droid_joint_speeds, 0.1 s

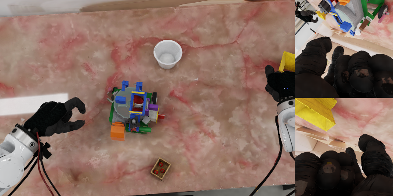R joints 8 -28 -71 -85 14 21 -51, 507 -463 129, 47 25 -84, -87 30 -40, 24, tips 13 -128 197, 8 -166 197, 8 -122 129, 21 -120 123, 32 -118 111. L joints 37 -9 -2 -119 -11 -10 20, 388 128 268, -8 -96 -28, 99 -6 -9, 18, tips -4 127 186, -6 161 189, -1 122 126, 9 123 120, 18 125 100. Camera 79 -20 1214, 34 -3 -94, -9 -100 0

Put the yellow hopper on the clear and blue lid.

[-0.75, -0.23, 0.35, 1.00, 0.44, -0.43, -0.23, 0.79, 0.000, 0.000, 0.000, 0.000, 0.000, 0.000, 0.000, 0.000, 0.000, 0.000, 0.000, 0.000, 0.000, 0.000, 0.000, 0.00, 0.00, 0.00, 0.00, 0.00, 0.00, 0.00, 0.79, 0.000, 0.000, 0.000, 0.000, 0.000, 0.000, 0.000, 0.000, 0.000, 0.000, 0.000, 0.000, 0.000, 0.000, 0.000]
